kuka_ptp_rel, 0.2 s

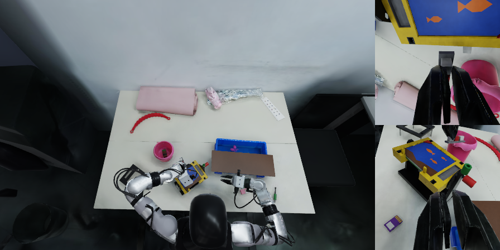R joints -8 -62 3 -16 35 -2 62, 231 -106 179, 23 91 -36, 96 -14 25, 10. L joints -98 70 -94 -27 12 12 -53, 297 93 151, 38 -14 -91, -42 85 -31, 9. Camera 15 51 1146, 47 3 -88, 4 -100 -1

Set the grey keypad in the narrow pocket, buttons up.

R: PTP_REL {A1 -3.60, A2 -1.48, A3 0.60, A4 3.52, A5 4.00, A6 3.92, A7 3.83}
R: GRIP(10.8)
L: PTP_REL {A1 -0.44, A2 -10.33, A3 1.20, A4 -1.59, A5 -2.04, A6 14.40, A7 -4.10}
L: GRIP(1.7)
